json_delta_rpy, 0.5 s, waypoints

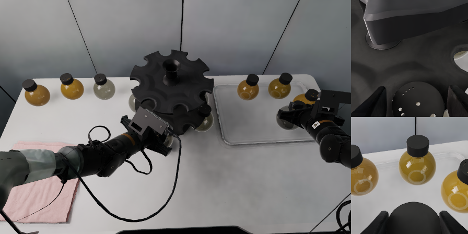R 373 -375 162, 85 -15 -51, -17 -99 0, 40. L 332 41 130, 66 -53 -54, -64 -77 -2, 50. Camera 1 16 687, 55 -3 -84, -3 -100 2

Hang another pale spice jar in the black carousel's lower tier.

{"right": {"position": {"x": -22.9, "y": 60.6, "z": 0.9}, "rotation": {"roll": 0.6, "pitch": 0.1, "yaw": 8.5}, "grip": 0.35}, "left": {"position": {"x": -1.6, "y": 0.9, "z": -0.9}, "rotation": {"roll": 0.0, "pitch": 0.5, "yaw": 0.0}, "grip": 0.64}}
